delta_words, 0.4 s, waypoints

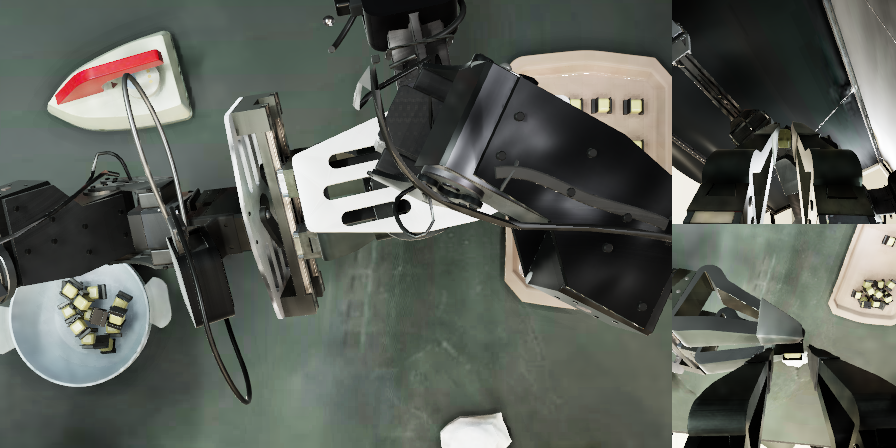R 57 592 61, 0 100 0, 98 0 22, 29. L 53 610 65, 96 -29 5, -18 -46 87, 17. Camera 861, 0 100 7, 100 0 0

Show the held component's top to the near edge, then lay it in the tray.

R right 0 close 29 L right 0 tipaway 0 close 15
